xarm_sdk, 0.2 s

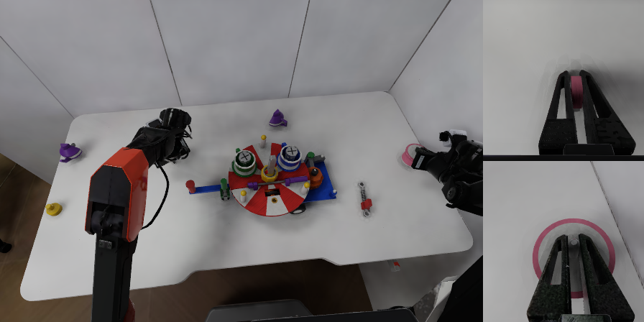R 429 -512 66, 85 -19 -50, -22 -98 0, 7. L 506 247 18, 42 23 -88, 47 -88 0, 7. Camera 73 61 688, 51 -5 -86, -9 -100 0
right.set_servo_cartesian([428.8, -511.9, 66.3, -179.7, -60.0, -13.0])
right.set_gripper_position(66)
left.set_servo_cartesian([505.7, 247.0, 17.7, 180.0, -28.7, 28.3])
left.set_gripper_position(67)

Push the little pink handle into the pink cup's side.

right.set_servo_cartesian([428.3, -513.3, 73.0, -179.8, -60.1, -12.9])
right.set_gripper_position(0)
left.set_servo_cartesian([505.8, 247.0, 24.7, 180.0, -28.7, 28.3])
left.set_gripper_position(0)
